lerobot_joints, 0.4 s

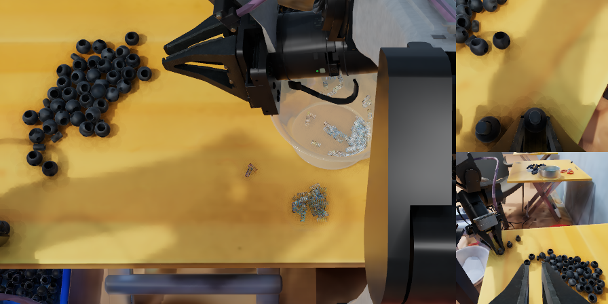R joints 0 86 51 -40 -76 -73, 268 -28 203, 7 97 -23, 100 -7 -1, 9. L joints 42 89 18 -27 52 100, 180 177 13, 46 -64 -61, -81 -59 1, 16. Camera -150 -74 755, 50 0 -87, 0 -100 0
{"right_j1.pos": -0.3, "right_j2.pos": 86.0, "right_j3.pos": 51.4, "right_j4.pos": -39.9, "right_j5.pos": -76.2, "right_j6.pos": -73.4, "right_grip.pos": 10, "left_j1.pos": 42.2, "left_j2.pos": 89.2, "left_j3.pos": 17.5, "left_j4.pos": -27.0, "left_j5.pos": 51.8, "left_j6.pos": 100.5, "left_grip.pos": 18}

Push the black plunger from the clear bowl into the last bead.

{"right_j1.pos": -0.3, "right_j2.pos": 86.0, "right_j3.pos": 51.4, "right_j4.pos": -39.9, "right_j5.pos": -76.2, "right_j6.pos": -73.4, "right_grip.pos": 10, "left_j1.pos": 42.2, "left_j2.pos": 89.1, "left_j3.pos": 17.3, "left_j4.pos": -26.7, "left_j5.pos": 51.9, "left_j6.pos": 100.5, "left_grip.pos": 31}
